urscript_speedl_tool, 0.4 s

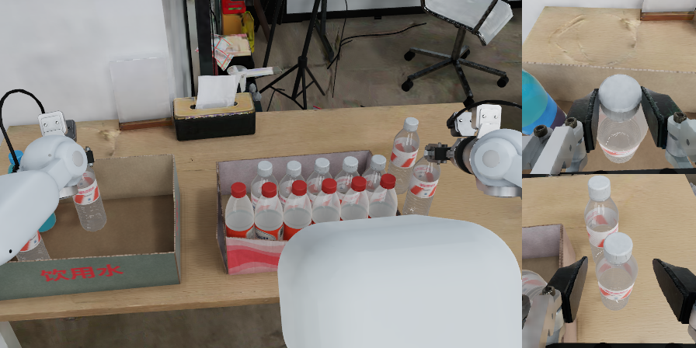R 380 735 875, 0 61 79, 100 0 -1, 53. L -406 775 896, -22 62 76, 96 0 27, 32. Camera 986, 0 67 74, 100 0 0

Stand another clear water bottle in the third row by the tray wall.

speedl(in_tool([0.000, 0.000, 0.000, 0.00, 0.00, 0.00]), a=5) # right
rq_move(116) # right
speedl(in_tool([0.088, 0.071, -0.111, -0.02, -0.02, 0.01]), a=5) # left
rq_move(255) # left
